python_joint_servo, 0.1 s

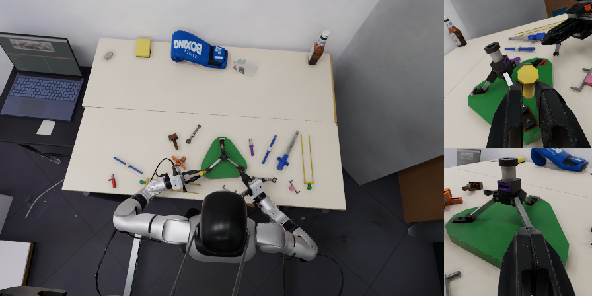R joints 6 -52 38 -24 29 -18 -5, 238 -67 68, 78 62 -8, 63 -78 0, 0. L joints -18 76 -59 1 -40 -56 -23, 219 104 101, 37 -93 -8, -89 -32 -33, 11. Camera -13 14 1079, 33 1 -94, 6 -100 1
right.servo_j([0.098, -0.914, 0.665, -0.411, 0.503, -0.313, -0.091])
right.gripper.move(0.000)
left.servo_j([-0.306, 1.320, -1.026, 0.012, -0.690, -0.980, -0.408])
left.gripper.move(0.011)

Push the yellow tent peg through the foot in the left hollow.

left.servo_j([-0.285, 1.281, -1.054, 0.067, -0.772, -0.980, -0.430])
left.gripper.move(0.000)
